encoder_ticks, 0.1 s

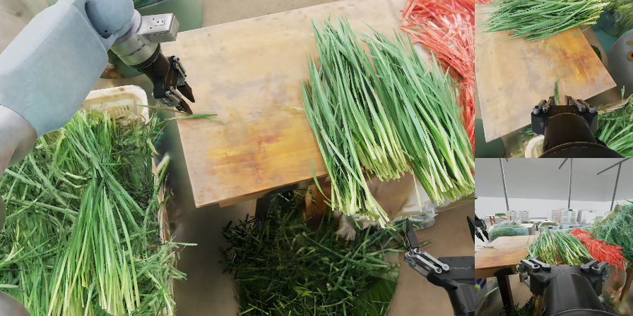R joints -97 78 34 129 11 -13 -3, 424 -209 116, 96 15 -23, 15 -99 0, 104. L joints -24 -53 64 -45 -24 3 75, 629 259 61, 2 -37 -93, -100 1 -2, 27. Camera 171 106 820, 42 5 -91, 12 -99 0
950,2934,2430,3520,2171,1896,2016,104,1769,1442,2771,1538,1772,2080,2901,27

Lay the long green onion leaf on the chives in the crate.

950,2934,2430,3520,2171,1896,2016,104,1786,1359,2785,1670,1786,1980,2932,28
